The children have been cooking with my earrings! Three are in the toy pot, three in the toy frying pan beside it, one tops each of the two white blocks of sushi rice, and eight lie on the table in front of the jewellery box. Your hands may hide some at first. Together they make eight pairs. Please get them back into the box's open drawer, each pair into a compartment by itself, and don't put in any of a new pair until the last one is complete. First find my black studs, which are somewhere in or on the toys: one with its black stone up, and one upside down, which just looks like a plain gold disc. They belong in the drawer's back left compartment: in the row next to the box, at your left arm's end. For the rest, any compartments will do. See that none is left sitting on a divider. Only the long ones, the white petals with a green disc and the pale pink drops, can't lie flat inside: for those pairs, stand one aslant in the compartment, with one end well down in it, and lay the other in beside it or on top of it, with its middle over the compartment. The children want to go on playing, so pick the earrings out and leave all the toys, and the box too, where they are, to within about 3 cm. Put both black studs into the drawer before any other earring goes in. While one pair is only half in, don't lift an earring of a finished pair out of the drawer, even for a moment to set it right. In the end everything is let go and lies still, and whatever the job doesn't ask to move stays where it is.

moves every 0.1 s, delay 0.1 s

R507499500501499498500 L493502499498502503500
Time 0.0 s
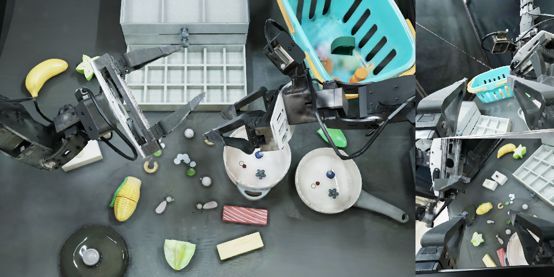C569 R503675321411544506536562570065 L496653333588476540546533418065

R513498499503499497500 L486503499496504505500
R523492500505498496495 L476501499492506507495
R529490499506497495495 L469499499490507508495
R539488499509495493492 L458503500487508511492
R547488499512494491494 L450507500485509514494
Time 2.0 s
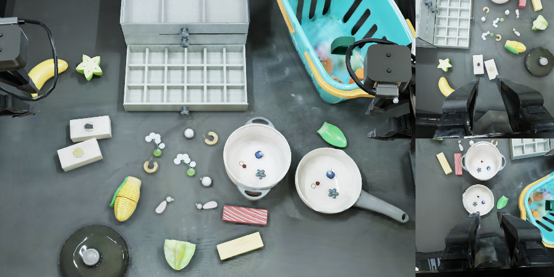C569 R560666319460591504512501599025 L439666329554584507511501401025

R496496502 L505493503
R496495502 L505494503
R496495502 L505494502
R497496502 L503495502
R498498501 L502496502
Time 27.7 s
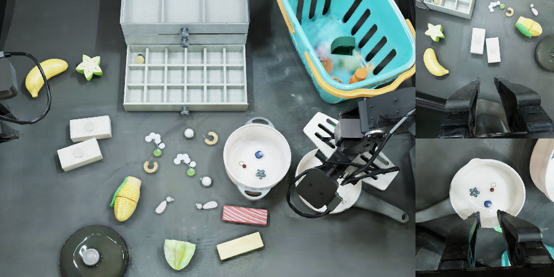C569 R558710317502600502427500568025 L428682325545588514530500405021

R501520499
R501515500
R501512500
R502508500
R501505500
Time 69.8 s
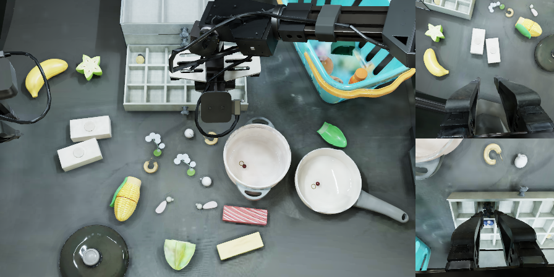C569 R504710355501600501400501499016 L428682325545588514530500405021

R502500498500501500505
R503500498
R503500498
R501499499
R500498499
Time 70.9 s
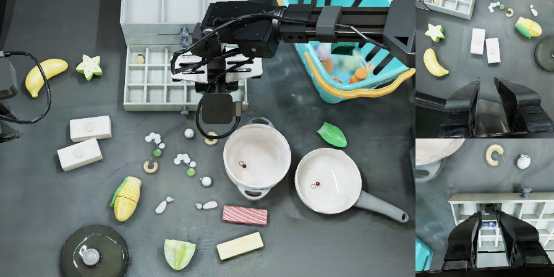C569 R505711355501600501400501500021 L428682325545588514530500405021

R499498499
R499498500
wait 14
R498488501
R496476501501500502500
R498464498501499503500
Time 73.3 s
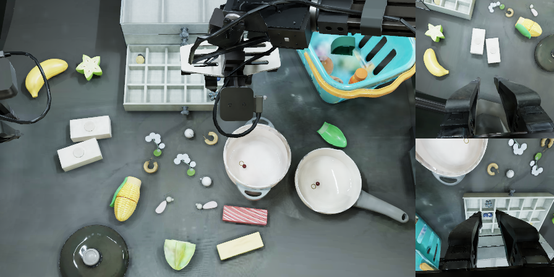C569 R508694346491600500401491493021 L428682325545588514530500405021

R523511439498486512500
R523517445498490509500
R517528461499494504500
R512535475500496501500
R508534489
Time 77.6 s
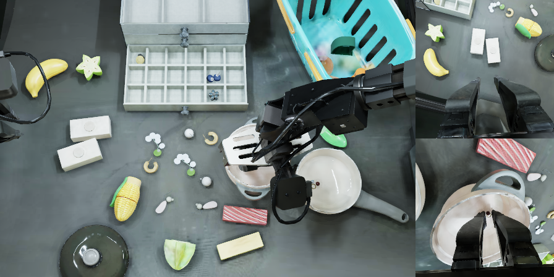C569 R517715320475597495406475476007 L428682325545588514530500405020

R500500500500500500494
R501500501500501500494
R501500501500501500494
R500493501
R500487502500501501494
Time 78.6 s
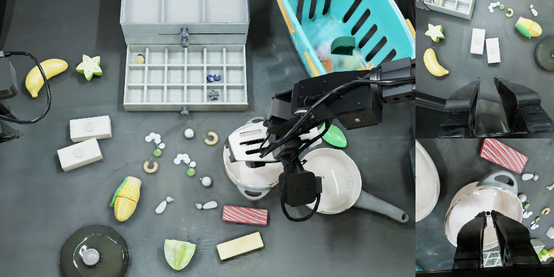C569 R520707319476597495406476475006 L428682325545588514530500405020

R503469507500501501494
R499478506
R496485506
R494489506501502503494
R493489506501502503494
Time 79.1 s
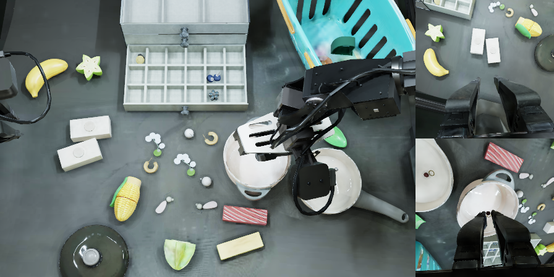C569 R523701319478597494406478475006 L428682325545588514530500405020

R493489505500502503494
R494490505500501503494
R496493504
R497495503
R498497501
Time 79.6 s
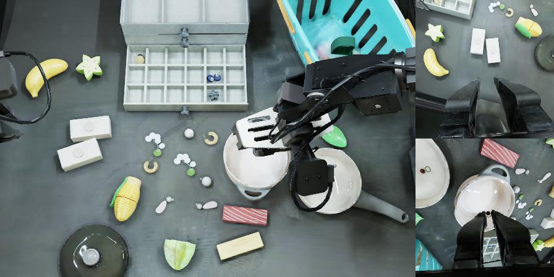C569 R522699321476597495406476476006 L428682325545588514530500405020

R499498500
hold
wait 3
R498495505
R497489510500501500494
R493489526497513498494
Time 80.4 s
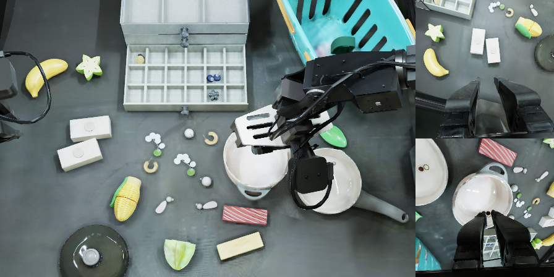C569 R521697322476597495406475476006 L428682325545588514530500405020

R490491537495524495494
R491497538494534493494
R493502532493538491494
R493503524494539491494
R494503521494540491494
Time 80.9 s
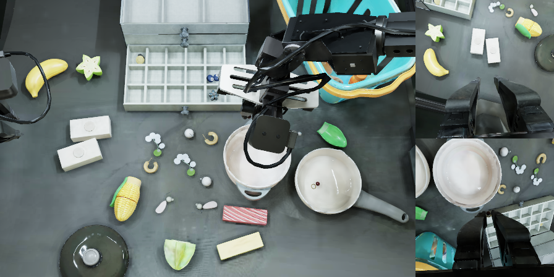C569 R518694336481598497404482521006 L428682325545588514530500405020

R495504519495540492494
R495504520496540492494
R495504520497540492494
R495504520498540493494
R495507521498540493494
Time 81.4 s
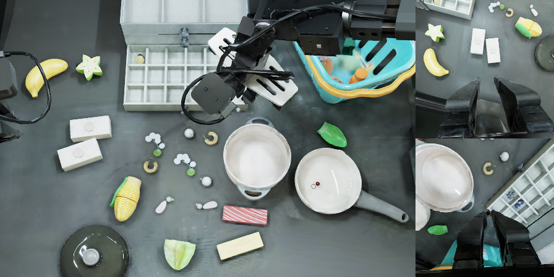C569 R517694345493600498435496576006 L428682325545588514530500405020

R494508523499540493494
R495519522500539493494
R495529520501537494494
R497534512501525496494
R497533506501514498494
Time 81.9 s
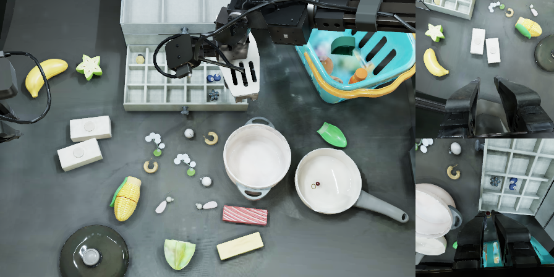C569 R516702353503600499491501600006 L428682325545588514530500405020

R499528502501506499494
R501524500
R503517498
R503512498
R503508498
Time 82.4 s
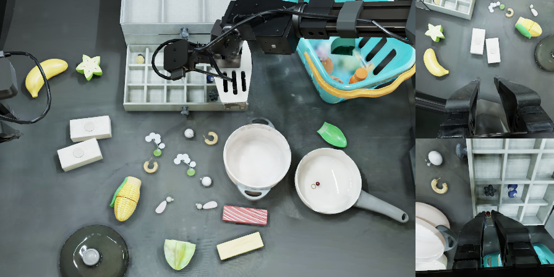C569 R515711354503600500499500600006 L428682325545588514530500405020

R503506498
R503505498500500499514
R503505498500500499505
R503505498
R503503498
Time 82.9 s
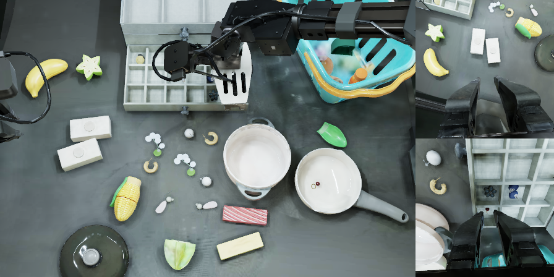C569 R515712354503600500499500600013 L428682325545588514530500405020

R502502498
hold
hold
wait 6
R498487500
R496475501500500502500
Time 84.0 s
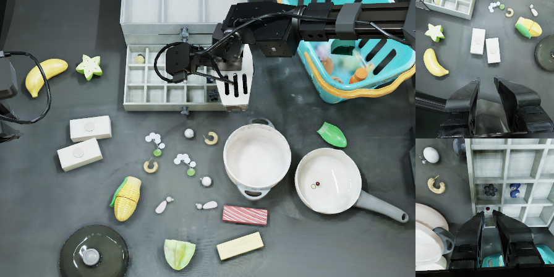C569 R516712354504600500500500600011 L428682325545588514530500405020

R501463495501499502500
R507455489501497502500
R522464472500492502500
R535477458500486501500
R541488450500479501508
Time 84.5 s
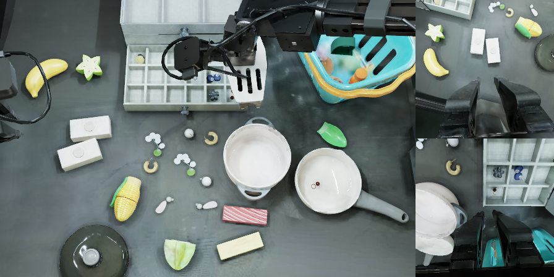C569 R522701348504600500495500600011 L428682325545588514530500405020

R542494447500475501508
R543497447500475501508
R544498447500476500500
R542502451500481500500
R541506453500485500500
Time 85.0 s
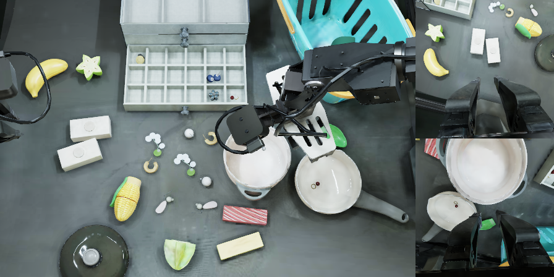C569 R541698325503600501461500592022 L428682325545588514530500405020

R532515465500491500500
R523523475500495500500
R513524487
R506522495
R502514498
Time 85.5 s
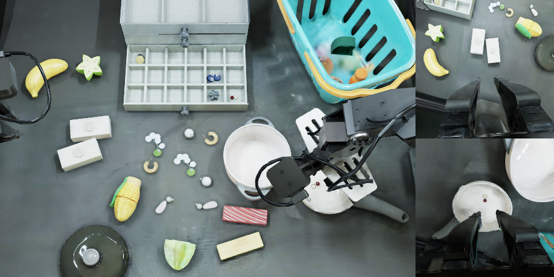C569 R551705313502600501451500587022 L428682325545588514530500405020

R502509499
R502505499
R502504499
R502504499
R502504499
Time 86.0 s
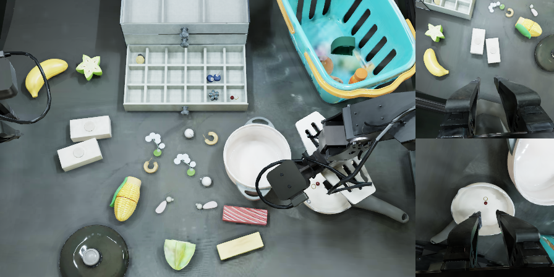C569 R552707313502600501451500587022 L428682325545588514530500405020

R502503499
hold
hold
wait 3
R500509499
R500519497
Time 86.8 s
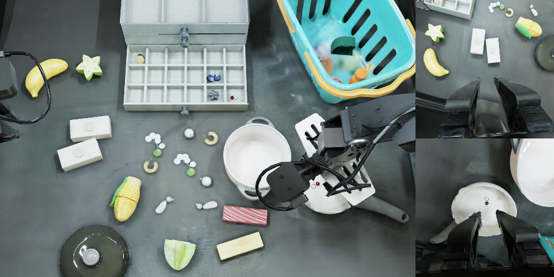C569 R552708313503600501451500587022 L428682325545588514530500405020

R499521497
R499518498
R500513499
R500510500
R500505500
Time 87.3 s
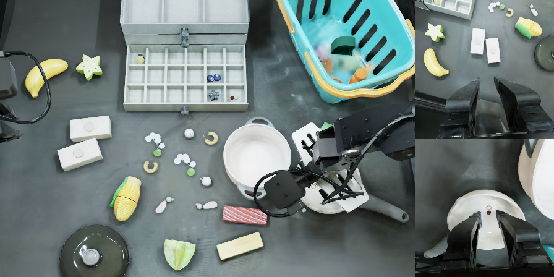C569 R552716312503600502451500587022 L428682325545588514530500405020

R500503500
R500503500
R500502500
R500502500
R500502500
R500502500
R500502500
R500502500
R501503500
R501503500
R500502500
hold
R500502500
R500502500500500500478
R500502500500500500478
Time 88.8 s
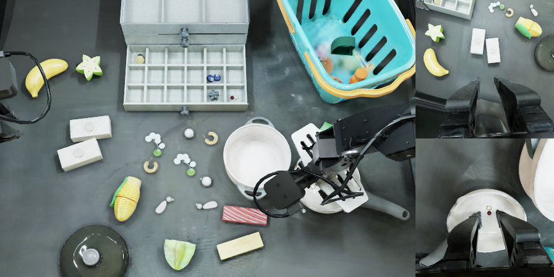C569 R552716312503600502451500587016 L428682325545588514530500405020

R501502499500500499491
R502502499500500499494
R501501499500500499494
R501501499500500499494
R499495499500500500494
R496489499500500502494
R497480499
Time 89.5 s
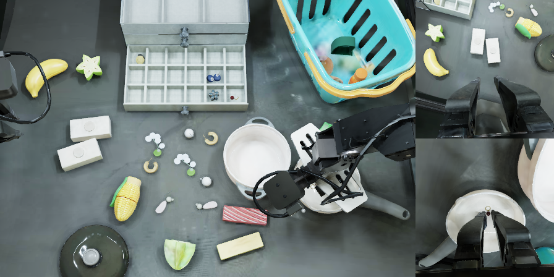C569 R552716312503600502451500587006 L428682325545588514530500405020

R496472499500500502494
R495471499500500501494
R496474500
R496482500
R494488499
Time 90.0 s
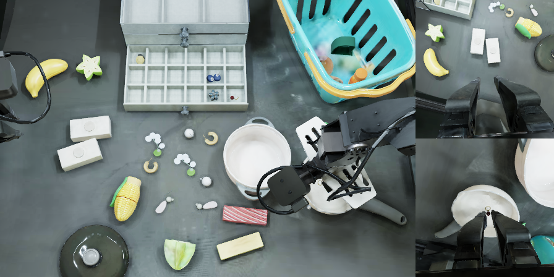C569 R553708312505600502451501587006 L428682325545588514530500405020

R493492500
R493492500
R493492500
R493492500
R495495500
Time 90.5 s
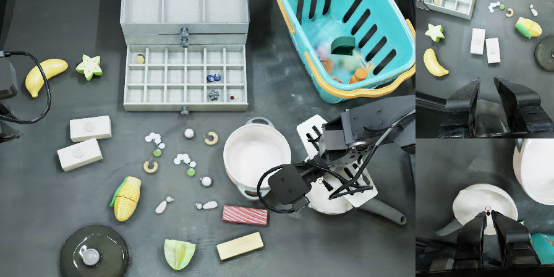C569 R553707312504600502451500587006 L428682325545588514530500405020

R496497500
R498499500
hold
hold
R499491502
R498482503
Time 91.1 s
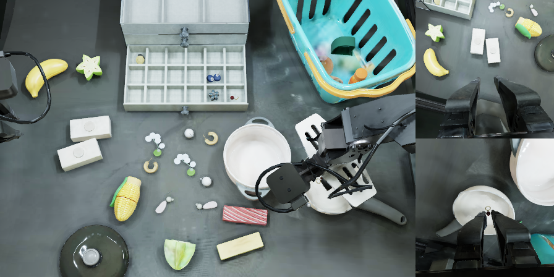C569 R552705312503600502451500587006 L428682325545588514530500405020

R486479517500502500494
R476480530500504500494
R466488546500511499494
R461496554500516499494
R458501558499522499494
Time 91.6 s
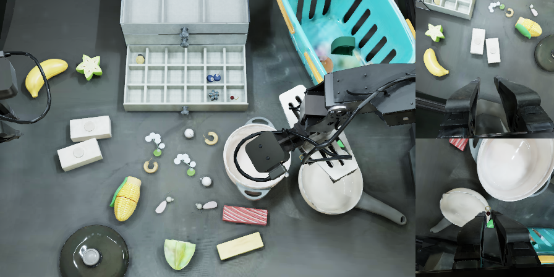C569 R542698322502600502458499591006 L428682325545588514530500405020

R457502559499526499494
R458504557499526499494
R458504555500523500494
R465512547500516500494
R471519541500511500494
